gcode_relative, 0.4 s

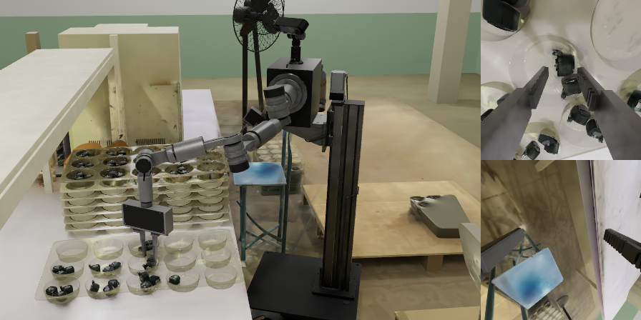R 394 -408 58, 55 -1 -84, 84 -2 55, 92. L 404 795 53, 0 0 -100, -99 16 0, 34. Base. Head 59 43. Camera -263 2159 921, 24 -91 -34, -97 -26 0

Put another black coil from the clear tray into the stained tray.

T2 G91 G1 X-0.2 Y0.4 Z-5.0 A0.0 B0.0 C0.0 S32.0
